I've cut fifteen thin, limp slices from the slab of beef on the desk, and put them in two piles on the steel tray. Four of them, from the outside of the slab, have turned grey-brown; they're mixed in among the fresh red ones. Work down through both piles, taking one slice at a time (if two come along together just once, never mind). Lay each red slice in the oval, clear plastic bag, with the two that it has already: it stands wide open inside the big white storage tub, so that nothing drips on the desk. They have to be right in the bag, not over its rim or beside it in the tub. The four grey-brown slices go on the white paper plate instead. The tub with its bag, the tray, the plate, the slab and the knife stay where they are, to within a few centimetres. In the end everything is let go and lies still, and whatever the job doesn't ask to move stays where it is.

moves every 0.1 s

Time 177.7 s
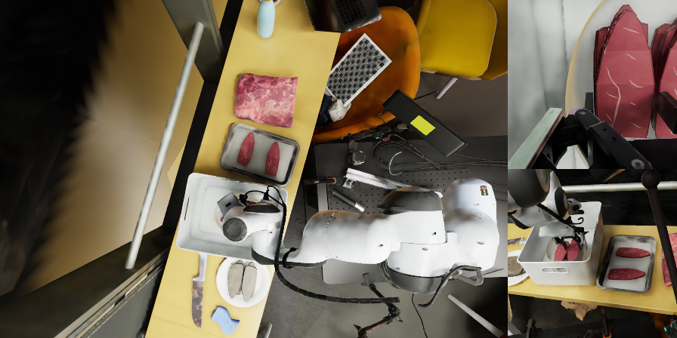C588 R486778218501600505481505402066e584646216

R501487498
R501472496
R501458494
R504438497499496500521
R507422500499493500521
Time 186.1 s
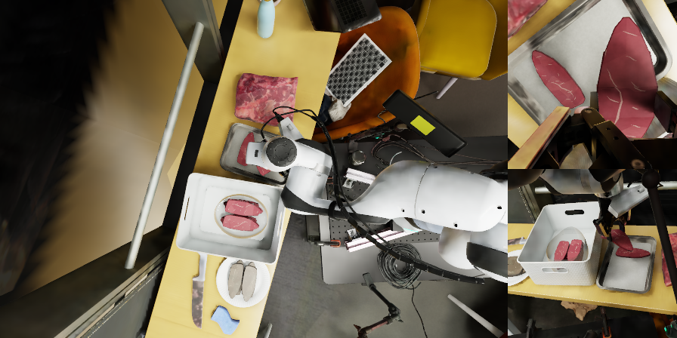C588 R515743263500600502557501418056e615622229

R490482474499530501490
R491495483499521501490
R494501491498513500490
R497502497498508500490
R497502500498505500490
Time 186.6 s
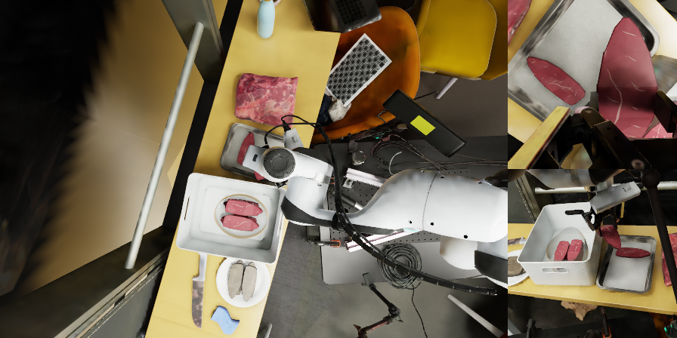C588 R513740258501600502541501409056e616620227

R496501500499505501490
R495501499499504501490
R495501498499503501490
R496502498
R496502499
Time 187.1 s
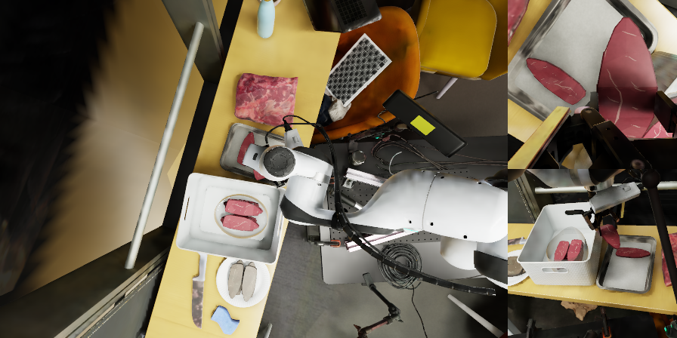C588 R513740258500600500538500407056e616620227

R497502500
R498502501
hold
hold
hold
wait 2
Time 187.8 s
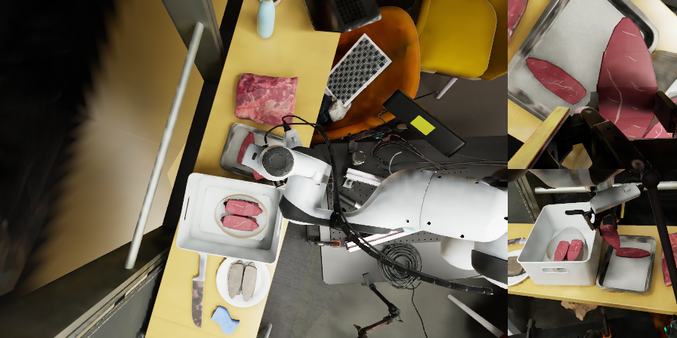C588 R512740258500600500537500407056e615621227

hold
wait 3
R497500493500503500490
R494500485500506500490
R485501470500512500490
R478501457500516500490
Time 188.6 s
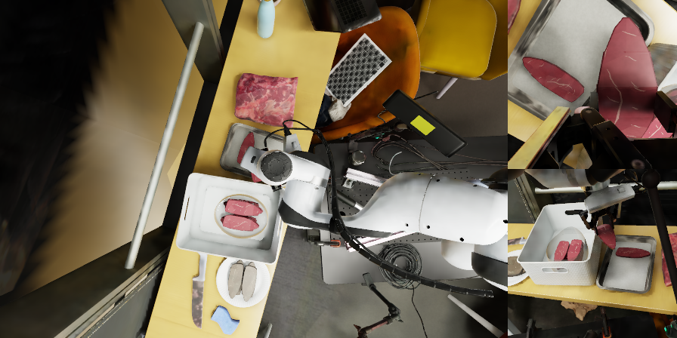C588 R510740254499600500531501405056e614621226

R469504442500520500490
R463506433499522499490
R460512429498523499490
R458516429498524498490
R459526433497524498490
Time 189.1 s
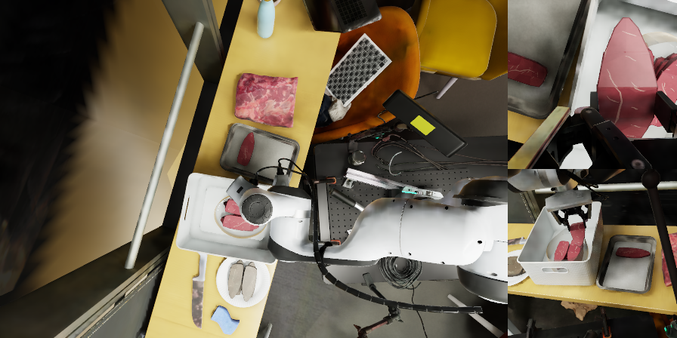C588 R497743228498600499504499400056e606625221

R460534436497523498490
R464548444497519498490
R466559450498516498490
R473563463499511499490
R478564472499507499490
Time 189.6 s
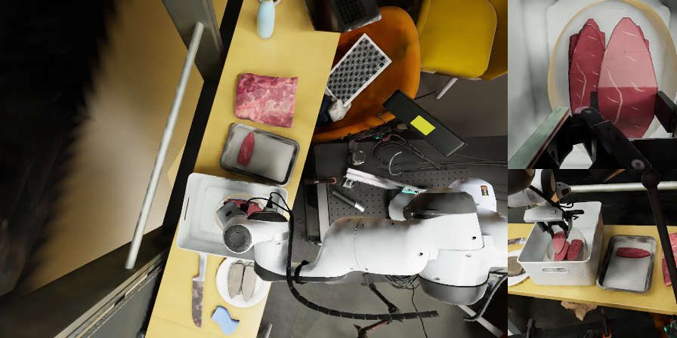C588 R487761208499600497484497401056e593637216

R484555482500504499490
R488546489
R491533494
R493524496
R494515498
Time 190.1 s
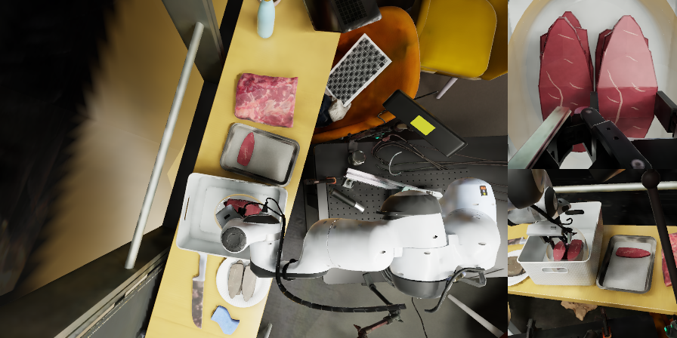C588 R484777203500600496482496402056e584646214

R495509499
R497505500
R497502500
R498501501
R498501501
hold
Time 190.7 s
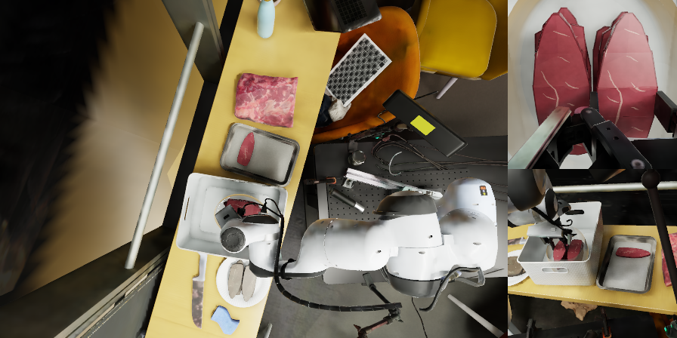C588 R483778202499600496481496402056e583648214

hold
hold
R500501502
R501500502
R501499502
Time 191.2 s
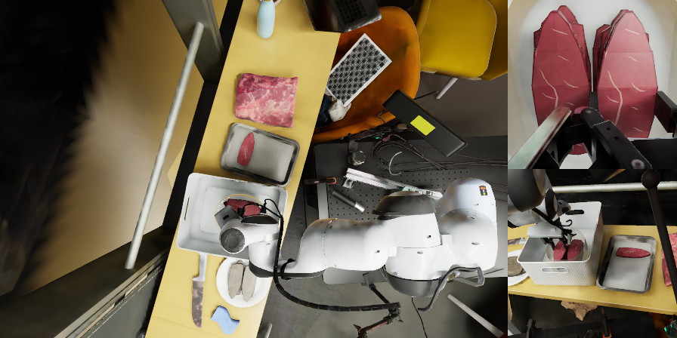C588 R483779203499600497481496402056e583648213

R501499501
hold
hold
hold
R502499500500500500514
R502499500500500500512
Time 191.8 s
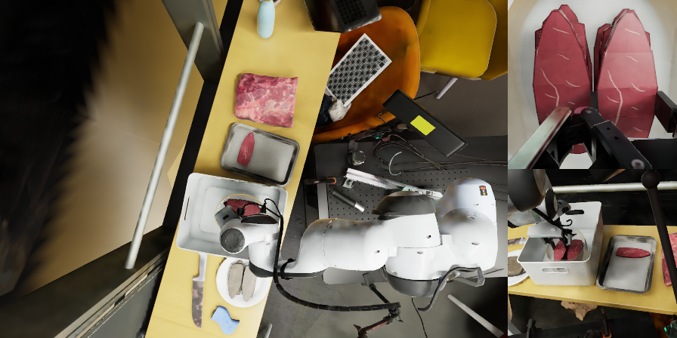C588 R483778203499600497481497402060e583648214

R502494502500500500512
R502488503500500500505
R503472507
R504457510
R506436518499496500520
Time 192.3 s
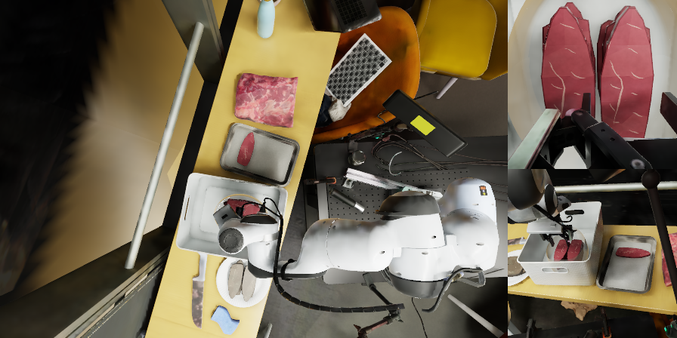C588 R482773205499600498481497402070e585646214

R508421526499492500520
R511420541499485500517
R514425553499479499507
R516444567499474499500
R516462575499470499500
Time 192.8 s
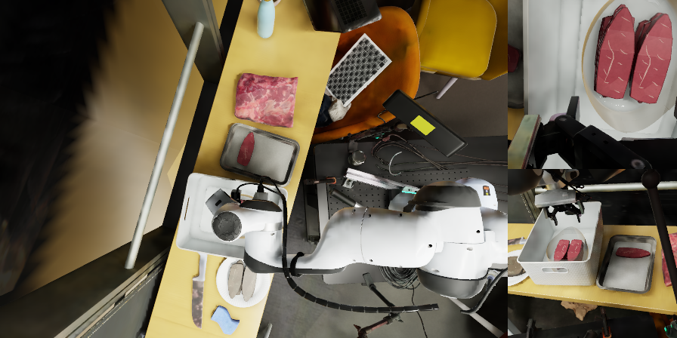C588 R483746223500600499499499400089e594635220

R515479579499466500500
R514490580499464500500
R512498579499461500500
R510503579499460501500
R506516574499459501500
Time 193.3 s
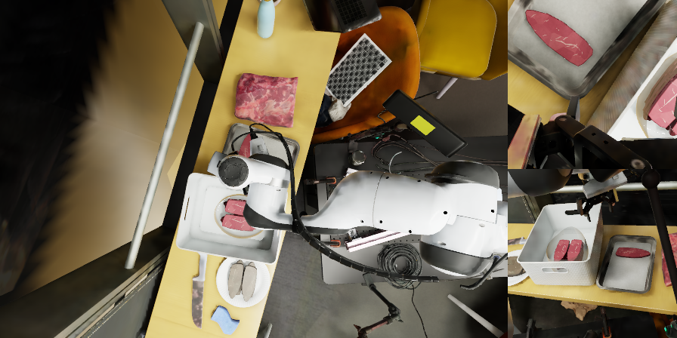C588 R489743256501600501541500409089e597634230

R503530571499459501500
R499552558499459501500
R494569547498460502500
R491582531498462503500
R489589520497463503500
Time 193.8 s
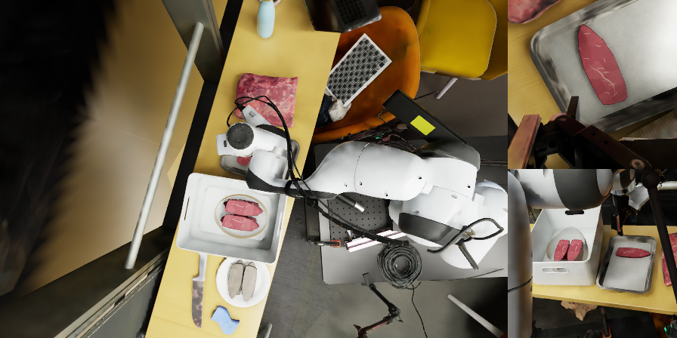C588 R493762277503600502577499437089e593642241

R488583510497467503500
R487575504497470503500
R486561500497475504500
R486550499497479504500
R487536499498486504500
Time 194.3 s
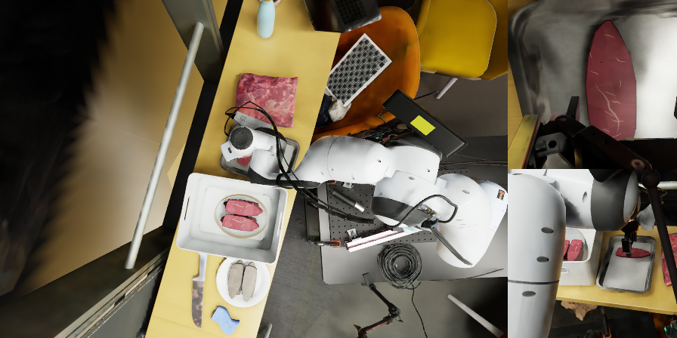C588 R493787279504600502593497462089e586656247

R488527499498491504500
R489517499498495505500
R489511499498496505500
R490506498498497504500
R491503498498497504500
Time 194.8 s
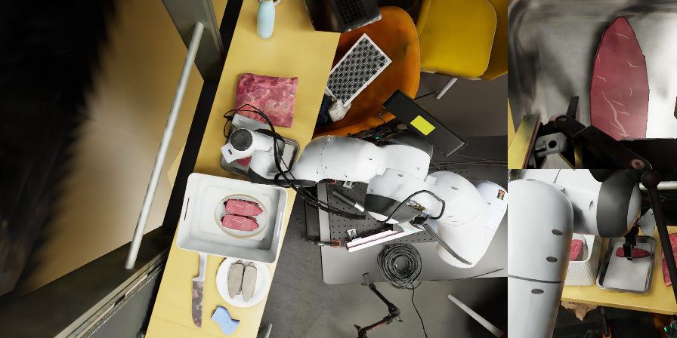C588 R492794279503600502594498467089e584661248

R492502498498497504500
R493502498497498503500
R493502498497498503500
R493502498497498503500
R494502498498498503500
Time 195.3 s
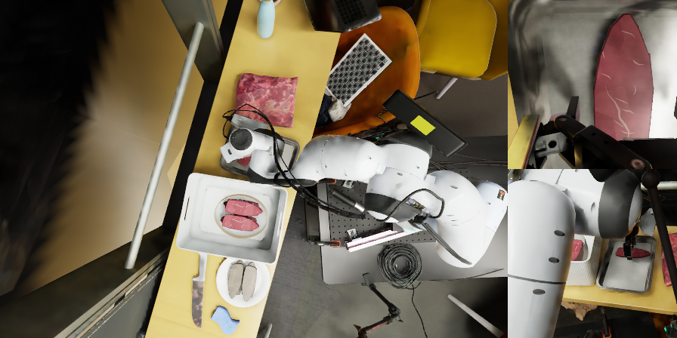C588 R491794279502600501595499468089e584661249

R496502499498499503500
R498502499
hold
hold
R501499498
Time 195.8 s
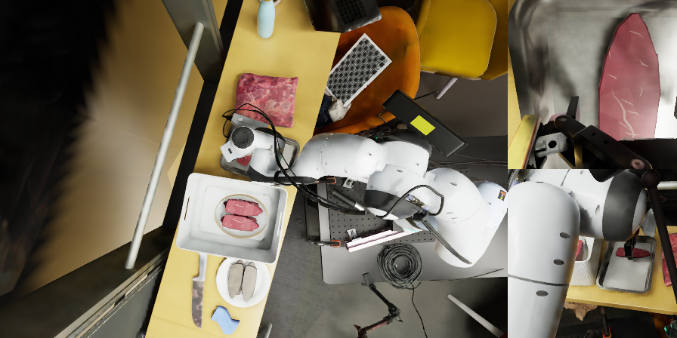C588 R490795279499600500595501469089e584662250

R501499498
R501499499
R501499499
R501499499
hold
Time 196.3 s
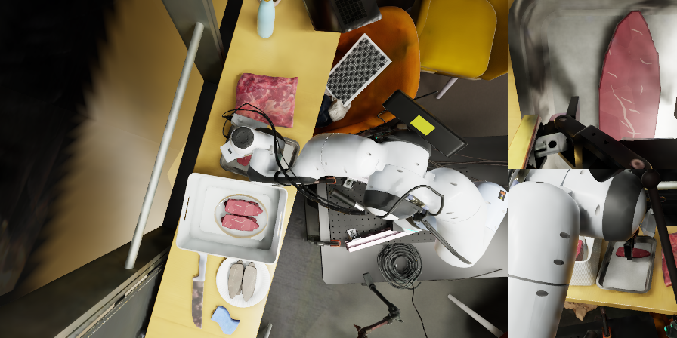C588 R489795279499600500595501469089e584662250

hold
R501499499500500499460
R501499499501500499460
R502499499501500499460
R502499500501500499461
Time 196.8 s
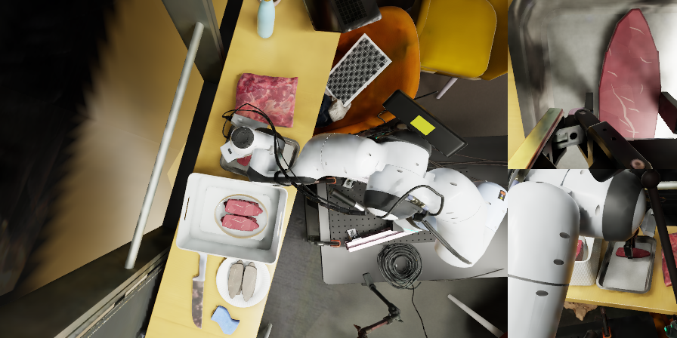C588 R489795278499600499595501469060e584662250

R502499501501500499471
R502499501501500499479
R502499502501500499479
R502499502501500499479
R502492501
R502486501
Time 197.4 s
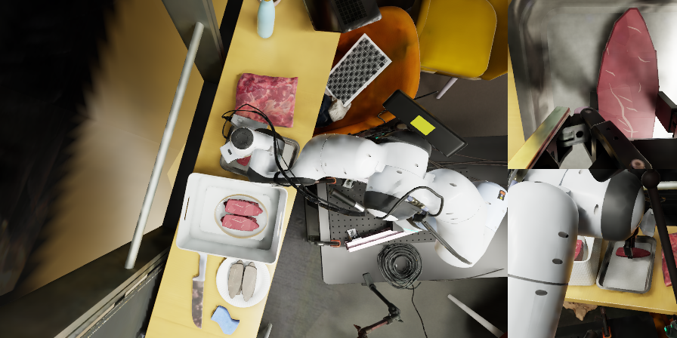C588 R489794278499600500595500469056e584661249

R502469501500505500490
R502454500500510500490
R503434497500519499490
R505419494500526499490
R507410490500532499490
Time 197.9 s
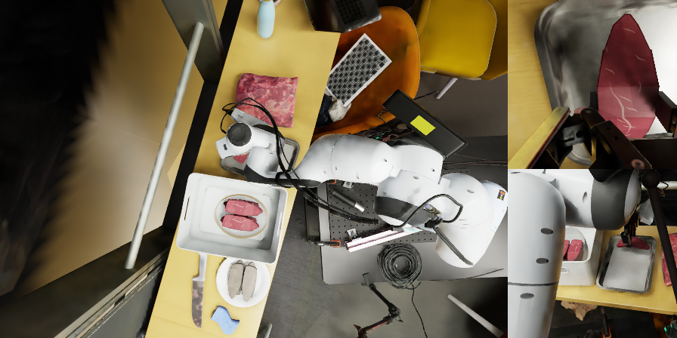C588 R488780279499600500590501457056e587654247

R508407486500535499490
R509411477499537499490
R508416470499538499490
R507435460500537499490
R506452454500535499490
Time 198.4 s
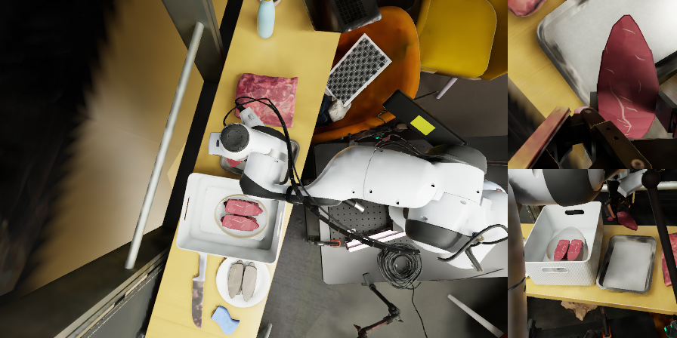C588 R487747272499600500563501423056e595638238

R506474458500529499490
R506489465500525499490
R506498481500517499490
R506501492500511500490
R505501499500506500490
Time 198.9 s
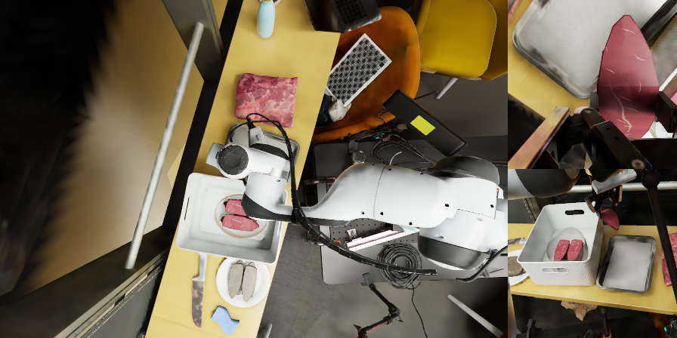C588 R488741260500600501540500408056e598634232

R503499502500504500490
R502498501
R501498499
R501498499
R501499499
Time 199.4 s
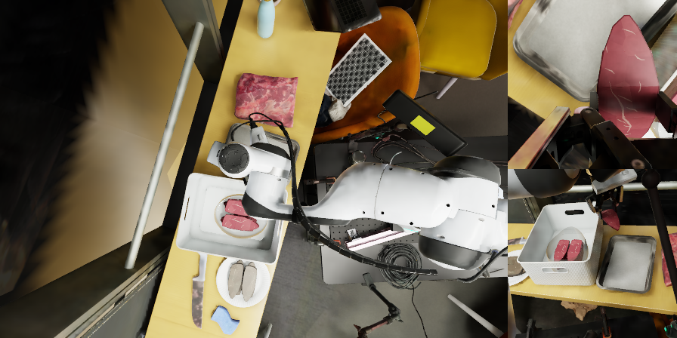C588 R488740260501600501537500407056e598633232

hold
hold
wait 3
R498500500
R498500491500504501490
R498500483500508501490
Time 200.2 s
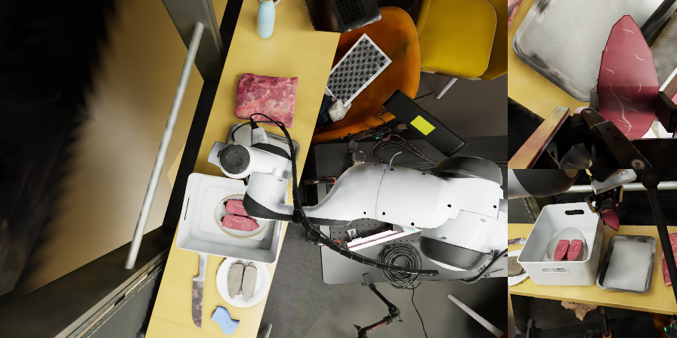C588 R488740259500600501535501406056e598633231

R497501466500515500490
R498502452500520500490
R497505435500524500490
R497508425500527500490
R497516423500527500490
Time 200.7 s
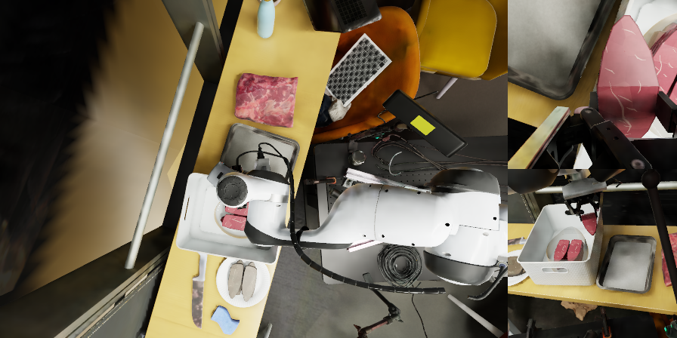C588 R486742242500600500512500401056e598632226

R497524425501527500490
R498541438501523500490
R497556450501520500490
R497567473501513499490
R496571491501507499490
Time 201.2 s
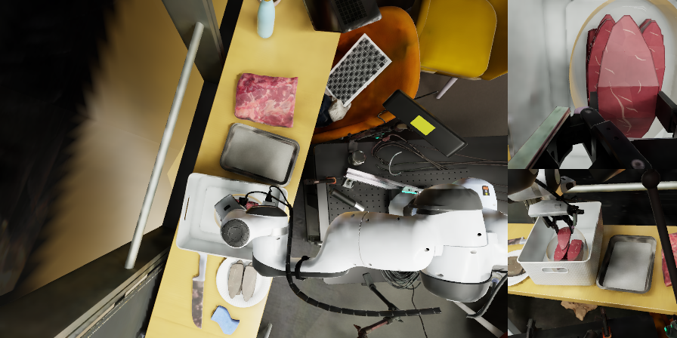C588 R487757214500600499484499401056e594635217

R495564505502503499490
R494555511
R494541511
R493530509
R493520507
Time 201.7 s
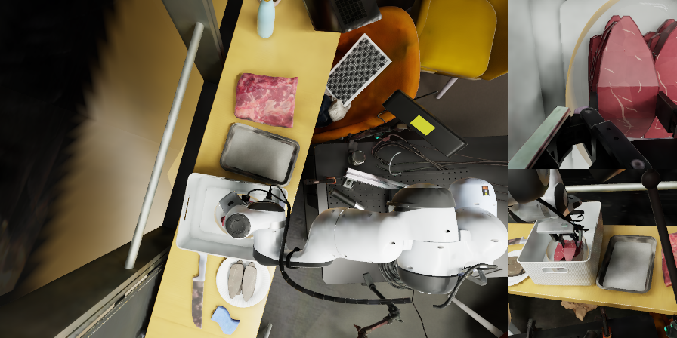C588 R488774216500600499481499402056e587642218

R493514506
R492510505
R492508505
R492507505
R493507505
R493507505
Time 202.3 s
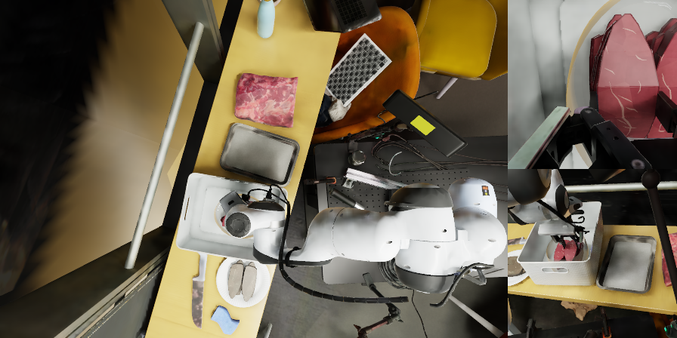C588 R488775217500600499481499402056e586643218

R493507504
R494506503
R495504502
R498501501
hold
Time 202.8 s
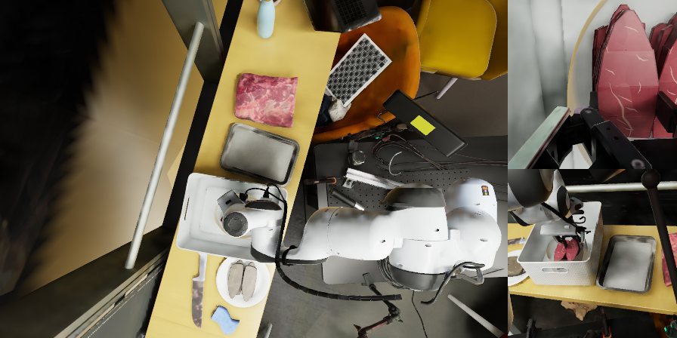C588 R485777218500600501482501402056e585646218

R502498500
R503497500
R503498500
R503498500
R503498500
R503498500
R502498500
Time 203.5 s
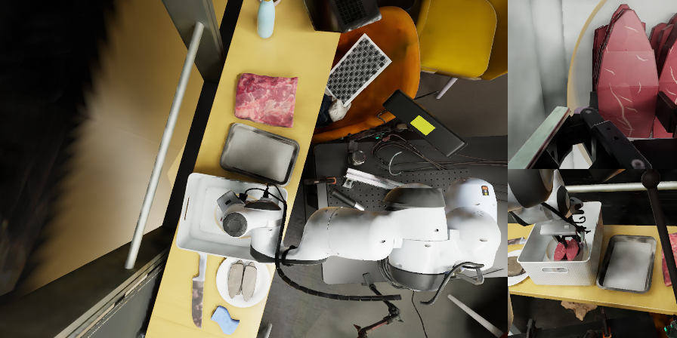C588 R485777218500600501482501402056e585646218

R502498500
R502498500
R502498500
R501497500499501500514
R501497500499501500512
R501493499499501500512
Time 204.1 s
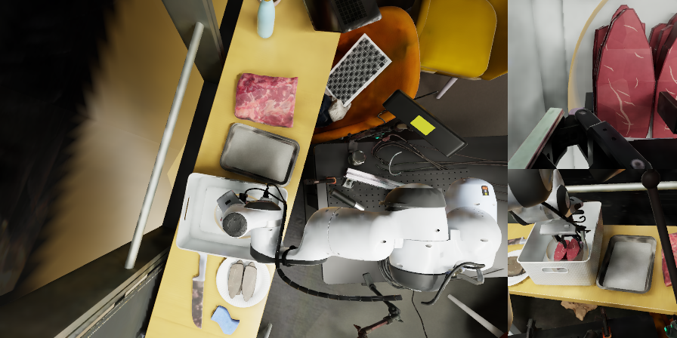C588 R485776218500600501482501402066e585645217

R501490499
R501477495
R501466491
R499448483
R498435475
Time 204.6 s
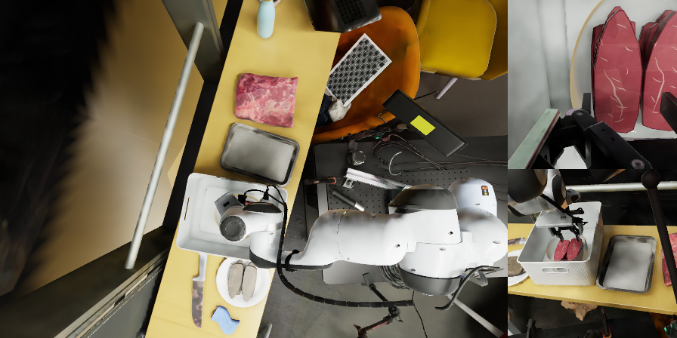C588 R485765216501600502482502402068e589641217

R498435475499500500521
R499440479499500500521
R500457486499500500518
R500472492499500500507
R499488496
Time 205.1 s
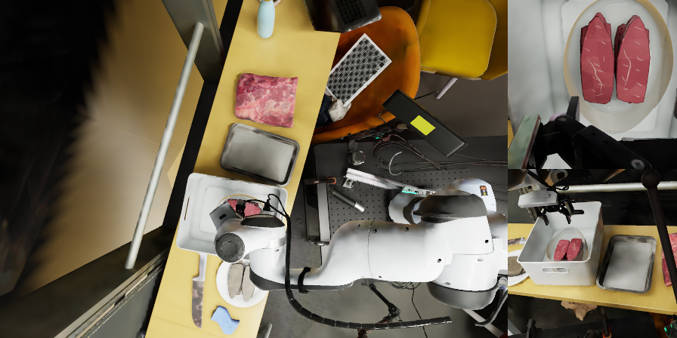C588 R485744211500600502482502402089e596633215

R498499496
R498504496
R497505496
R497505496
R497505496
R497505496
R497505496
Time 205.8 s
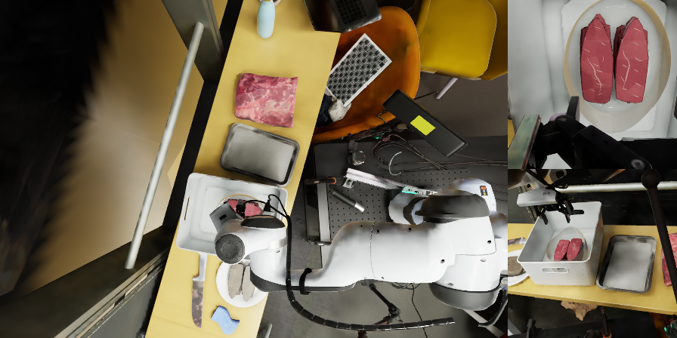C588 R485744211501600502482502402089e596633215

R497504497
R496503499
R496501500
R496500500
R497500500
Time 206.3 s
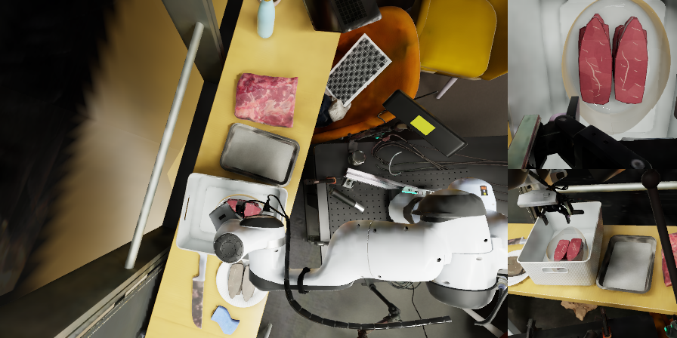C588 R485745210501600502482502402089e596633215

hold
hold
hold
hold
hold
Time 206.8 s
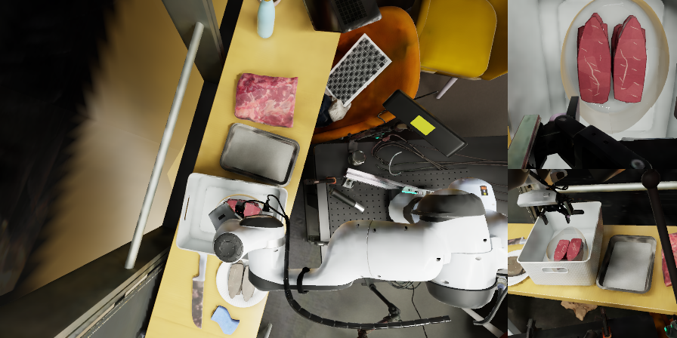C588 R484745210501600501481501402089e595633215

hold
hold
hold
hold
hold
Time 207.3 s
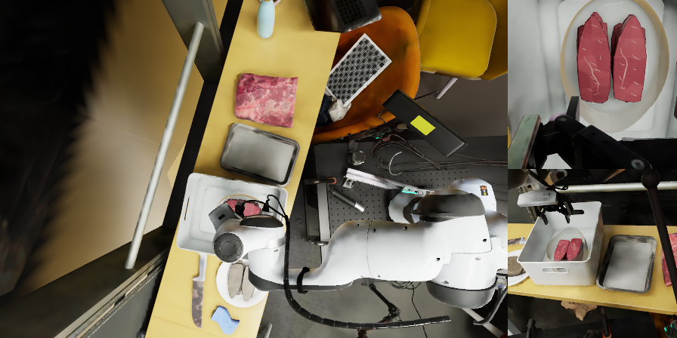C588 R484745210500600501481501402089e595634215

hold
hold
hold
hold
hold
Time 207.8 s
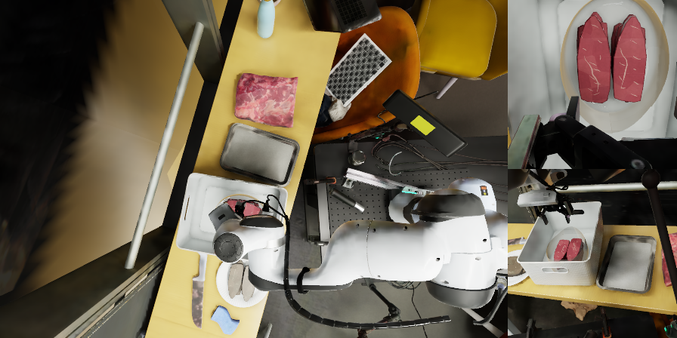C588 R484745210500600501481501402089e595634215

done
